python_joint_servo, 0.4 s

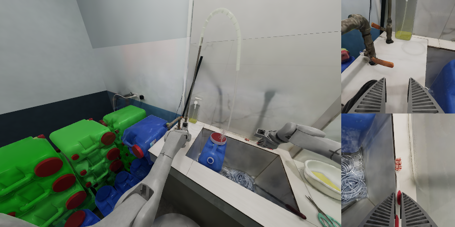R joints -50 -75 -8 -89 -3 -35 41, 568 -654 71, 52 -27 -81, 63 -51 58, 11. L joints 35 -16 25 -91 -4 59 16, 673 -107 66, 75 -24 -62, -30 -95 2, 50. Base. Camera 48 24 637, 87 0 -50, 0 -100 0
right.servo_j([-0.867, -1.313, -0.137, -1.558, -0.049, -0.612, 0.720])
right.gripper.move(0.011)
left.servo_j([0.605, -0.278, 0.442, -1.591, -0.065, 1.028, 0.282])
left.gripper.move(0.050)
base.move(0.000, 0.000, 0.000)

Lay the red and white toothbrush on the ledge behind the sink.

right.servo_j([-0.470, -1.154, -0.389, -1.245, -0.195, -0.456, 0.840])
right.gripper.move(0.000)
left.servo_j([0.593, -0.259, 0.448, -1.590, -0.087, 1.022, 0.296])
